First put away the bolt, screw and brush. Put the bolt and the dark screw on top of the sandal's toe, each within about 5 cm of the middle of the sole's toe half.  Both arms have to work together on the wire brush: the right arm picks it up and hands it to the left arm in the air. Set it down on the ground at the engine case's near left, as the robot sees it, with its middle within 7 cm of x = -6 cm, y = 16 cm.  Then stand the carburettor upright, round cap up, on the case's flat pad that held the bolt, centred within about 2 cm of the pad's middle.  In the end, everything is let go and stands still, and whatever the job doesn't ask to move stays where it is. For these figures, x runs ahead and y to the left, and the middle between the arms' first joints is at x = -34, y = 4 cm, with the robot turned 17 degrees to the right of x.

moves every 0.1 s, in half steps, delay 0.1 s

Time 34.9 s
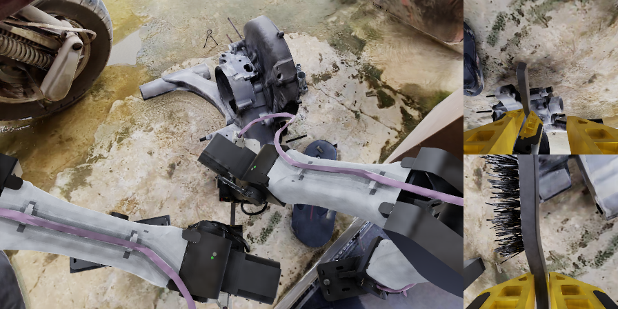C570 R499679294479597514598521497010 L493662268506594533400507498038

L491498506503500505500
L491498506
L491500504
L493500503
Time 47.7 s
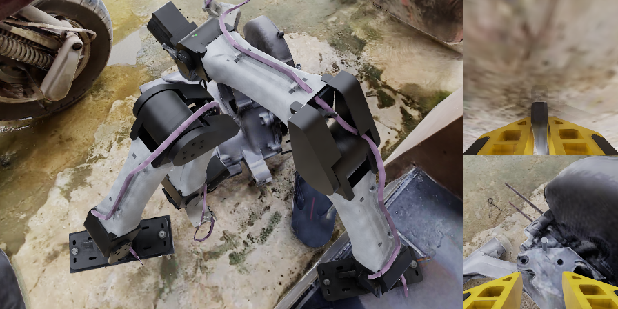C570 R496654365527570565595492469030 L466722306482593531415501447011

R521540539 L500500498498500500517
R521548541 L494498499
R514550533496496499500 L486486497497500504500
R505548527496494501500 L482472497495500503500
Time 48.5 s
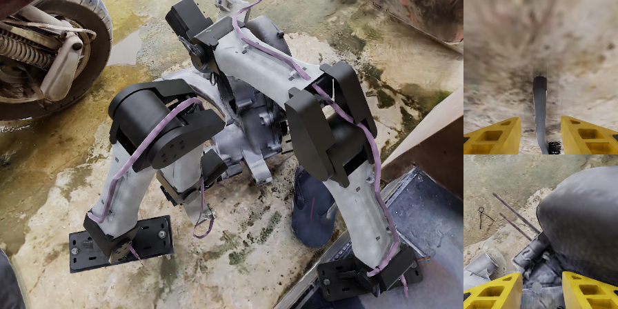C570 R501660374529569566594492467030 L466717306484595527416502445030

R494516497496496501500 L476462485479500504500
R494516497496496501500 L481460484479500504500
R496514497496496501500 L494452489480502500500
R499514496 L503448494482502499500
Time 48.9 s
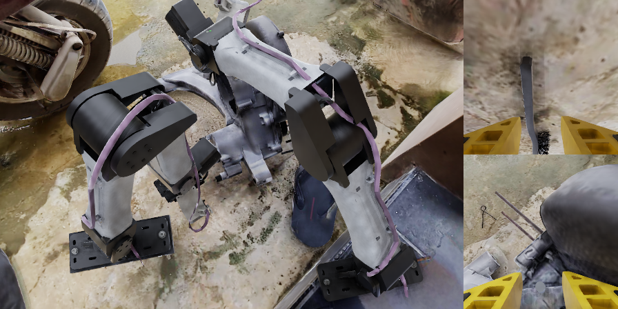C570 R500661374528570566594493468030 L464712305484597519418497443030

R498510498 L505454495486502497500
L502462488488504498500
L498468479490506498500
R500496502 L499470482493506497500
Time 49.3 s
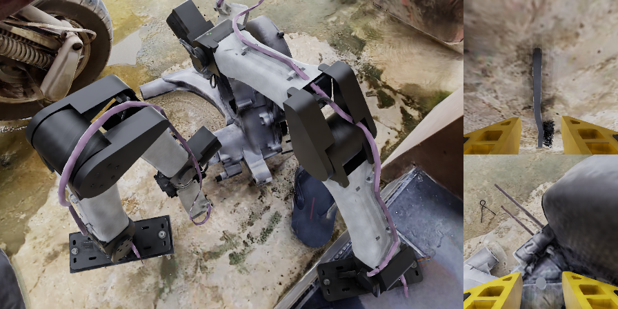C570 R500663373527571565595492469030 L466705305487598514417498444030

R500496502 L503472486497506495500
R500496502 L501478486496506497500
R500496502 L499480484496506497500
R500496502 L501480484496508497500
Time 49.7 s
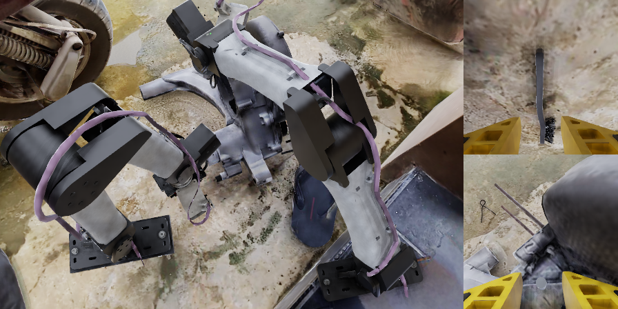C570 R500663373527571565595492469030 L467702304491599514417500444030

R500496502 L501478486499506496500
R500496502 L500484490498506498500
R500496502 L496490491
R500496502 L494496491
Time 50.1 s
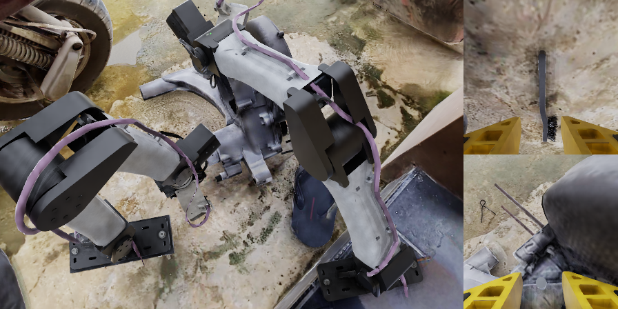C570 R500663373527571565595492469030 L468699303493599514416502445030

R500496502 L495496493
R500496502 L495496495
L495496495
L497496495
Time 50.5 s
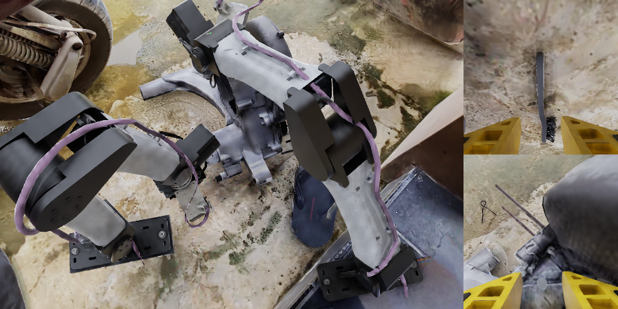C570 R500663373527571565595492469030 L468699303493599513416501446030

L498496498
hold
hold
R502500500500500500470
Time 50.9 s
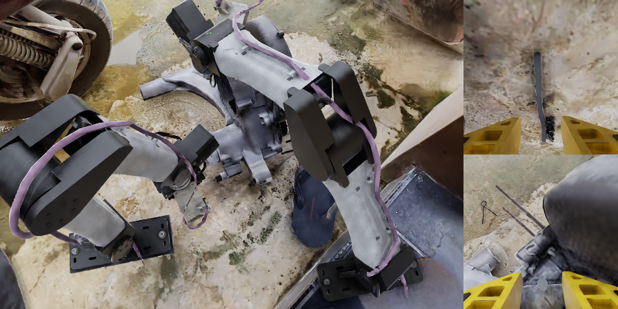C570 R500662374527571565595492469030 L467699302493599513415501447030

R502500500500500500470
R502500498500500500489
hold
hold
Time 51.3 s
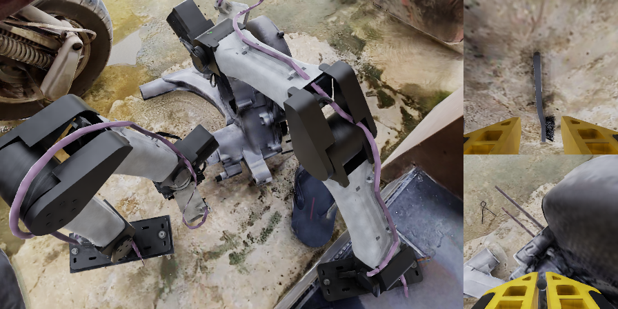C570 R500662374527571565595493469005 L467699302493599513415501447030

hold
hold
hold
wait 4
R498488489
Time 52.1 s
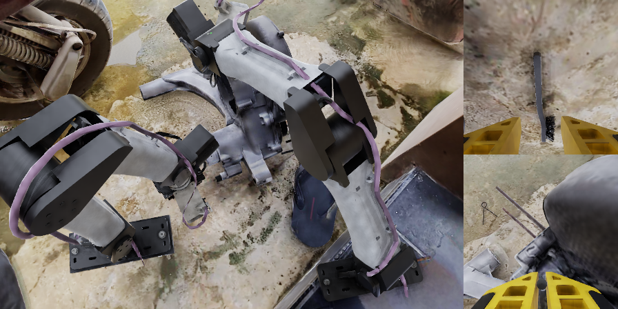C570 R500663374527571565595493469005 L467699302493599513415501447030

R497474481
R496462467496498501496
R496448455493498503496
R494436434492496509496
R492428421491496515496
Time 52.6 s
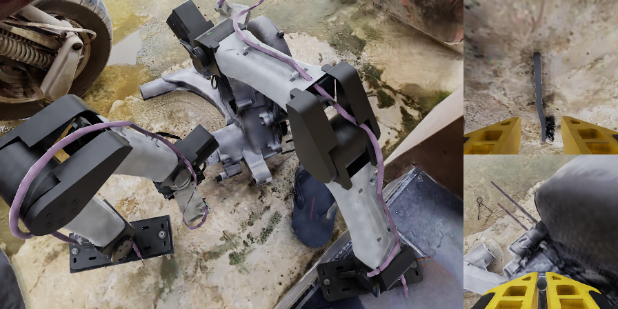C570 R501661370528572563595490470005 L467699302493599513415501447030

R493440438493498513496
R502448437491498515496
R511462429487498516496
R520470414481498515496
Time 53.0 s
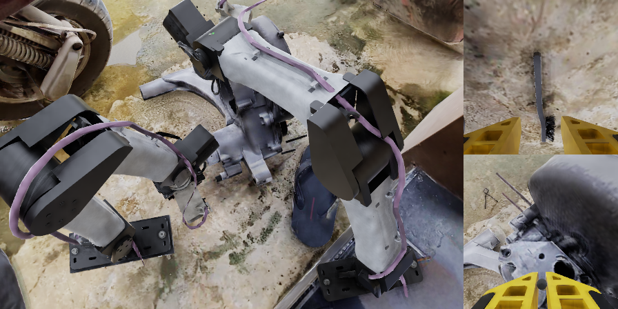C570 R501654361523576561596493472005 L467699302493599513415501447030

R524468413481500517496
R528470418482500519496
R536480415478500518496
R524486439483500515496
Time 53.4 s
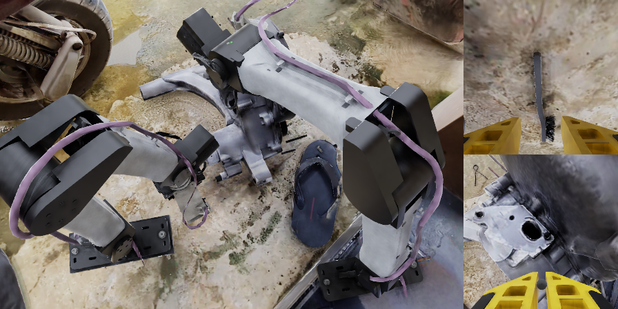C570 R507651348519583553596495473005 L467699302493599513415501447030

R528494446483500515496
R540502449481502515496
R557510437477502514496
R537498456485502514496
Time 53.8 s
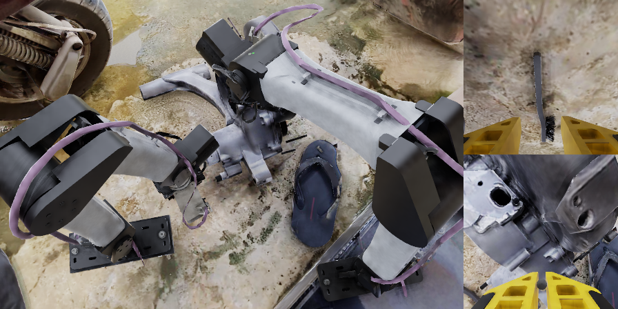C570 R514653338516589544596496473005 L467699302493599513415501447030

R536502462485500515496
R540512463483498515496
R557524456477500514496
R538512469483498513496
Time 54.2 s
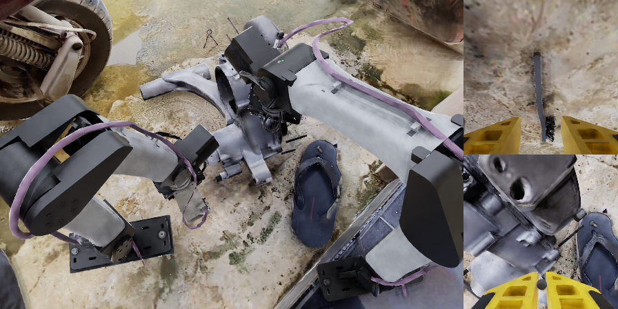C570 R523656331513593534596497471005 L467699302493599513415501447030

R533514476485496515496
R535522478485496517496
R550532473481498517496
R534520482487498514496
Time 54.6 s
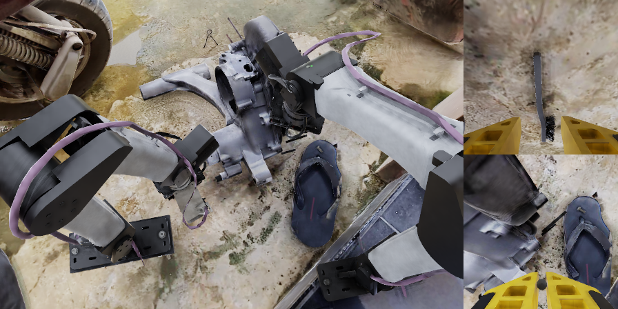C570 R533661327510597524595498469005 L467699302493599513415501447030

R529522487487494516496
R530528491488494518496
R543540490484496519496
R530528493489496514496
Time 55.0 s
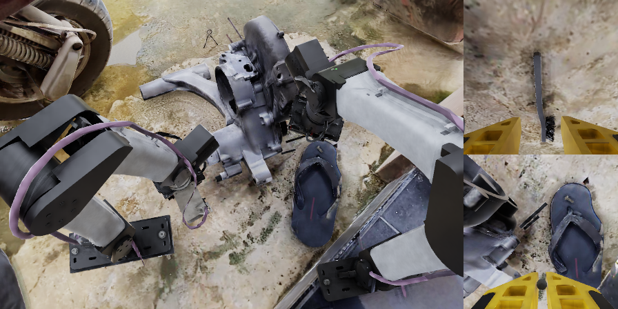C570 R542668324505599515594500467005 L467699302493599513415501447030

R523532498489494516496
R524544502486494518496
R537562499482496519496
R527550497485496514496
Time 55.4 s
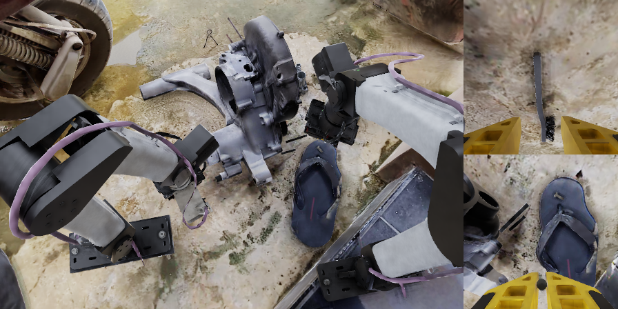C570 R549674323500600508594503465005 L467699302493599513415501447030

R518552499487494516496
R517554507488492518496
R527570507484496519496
R522554502487496514496
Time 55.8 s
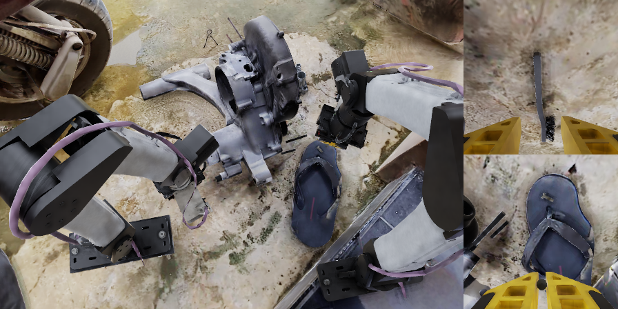C570 R556683323495600501593505464005 L467699302493599513415501447030

R513554507489494516496
R510558514491494517496
R514570515488496518496
R509550516493498515496
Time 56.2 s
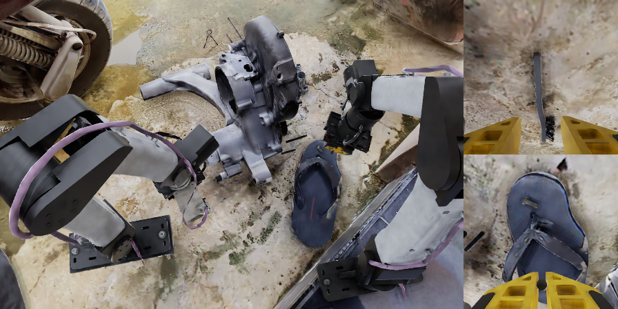C570 R561694323490599493593506463005 L467699302493599513415501447030

R502538523499498514496
R495530526502496513496
R496536524500498512496
R497536516498498512496
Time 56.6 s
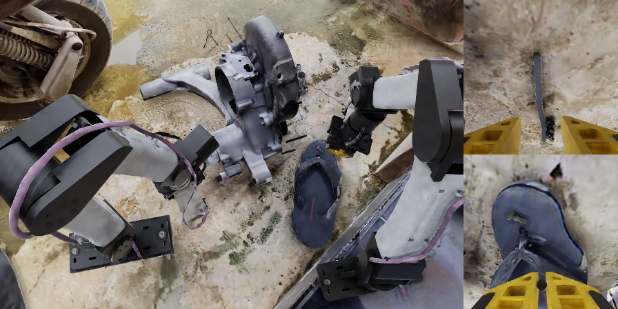C570 R563701324487599490592509462005 L467699302493599513415501447030

R496524511498500510496
R493518513498498510496
R492516513500498510496
R492518513500498508496
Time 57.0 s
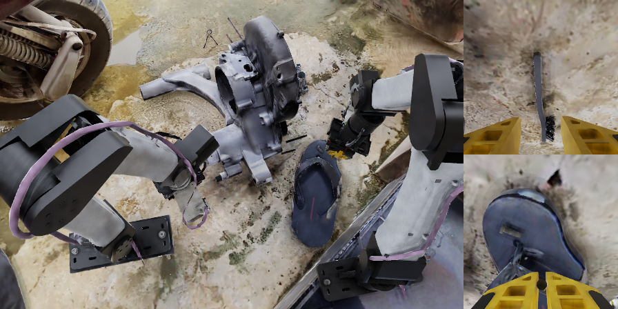C570 R564706325485598489592510462005 L467699302493599513415501447030

R491520506499500508496
R491520506499500508496
R491518504497500507496
R491512506499500508496
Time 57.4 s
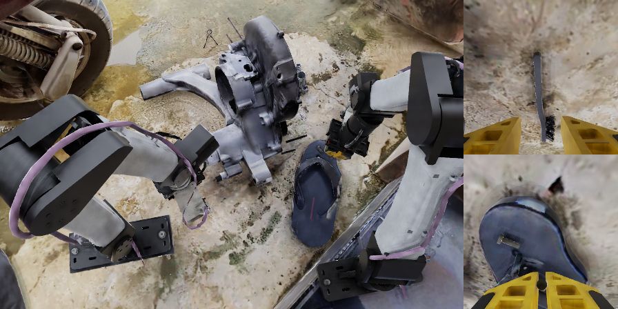C570 R564709325484598489592511463005 L467699302493599513415501447030

R491506506499500508496
R491502506499500508496
R491502504499500508496
R491502504497500507496
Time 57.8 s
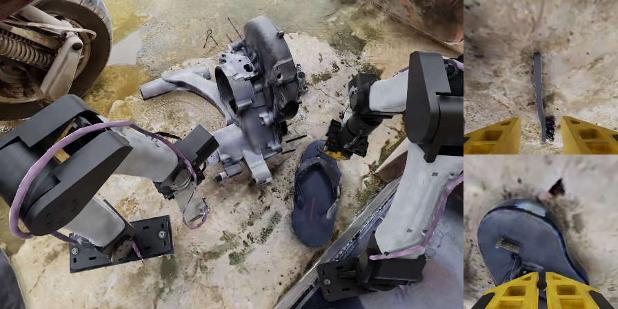C570 R564710325484598489592511463005 L467699302493599513415501447030

R491502504497500507496
R494500501497500506496
R495500493
R498500491
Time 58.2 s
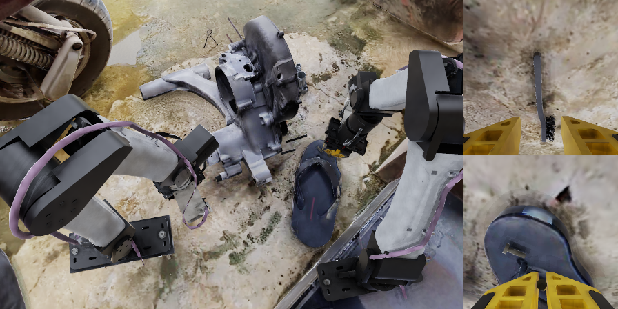C570 R563710327482598490592513463005 L467699302493599513415501447030

R497500493
R499500496
hold
hold
